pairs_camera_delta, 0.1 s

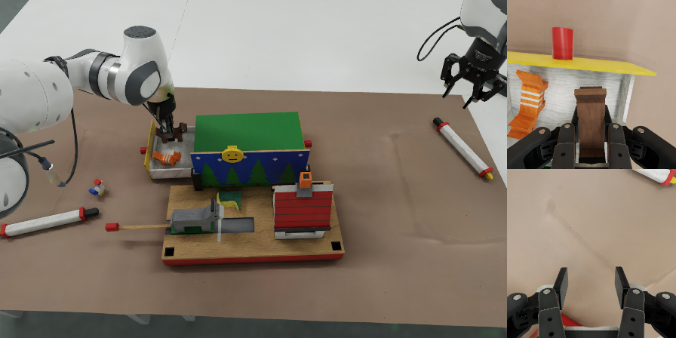R 508 -175 811, 0 58 82, 67 60 -43, 51. L -255 -107 1001, -1 58 82, -14 -81 57, 28. Camera 827, 0 -57 -82

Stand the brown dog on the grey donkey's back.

R: position x=+0 y=+0 z=+0 grip=+1 | L: position x=+8 y=-26 z=-80 rotation rx=+0.3 ry=+0.9 rz=+0.4 grip=-28
